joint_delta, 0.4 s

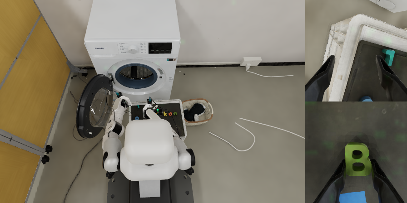R joints -35 4 40 33 24 -40 77, 346 -20 488, 31 2 -95, 5 -100 0, 24. L joints -53 11 -42 64 -70 23 52, 410 141 522, 44 -15 -89, 31 -90 30, 40. Camera -132 -11 1608, 46 -2 -89, -3 -100 1

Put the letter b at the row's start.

R507506495518506508477494
